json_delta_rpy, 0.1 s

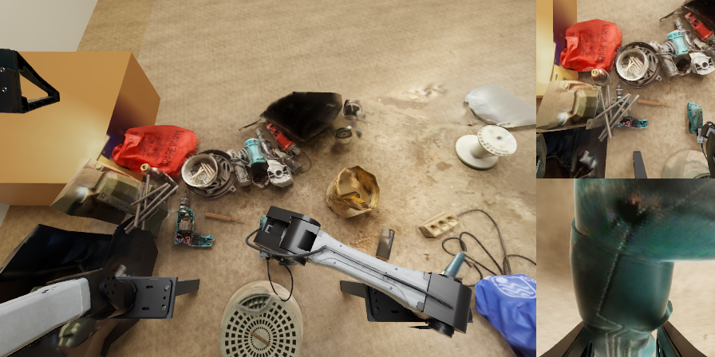R 126 -83 66, 1 -21 -98, 100 1 1, 41. L 275 352 811, 49 1 -87, -2 -100 -2, 98. Camera 55 2 1059, 37 1 -93, 1 -100 0

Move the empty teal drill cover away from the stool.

{"right": {"grip": 0.30}}
